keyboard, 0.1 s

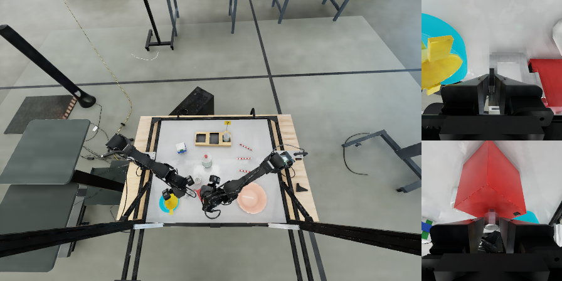R -58 913 96, -60 79 15, -24 1 -97, 20. L -193 960 93, 26 86 -44, 86 0 52, 7. Camera 1026, -2 91 42, 100 3 0

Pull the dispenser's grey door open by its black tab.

R> x20 L> a1 w5 e4 x7
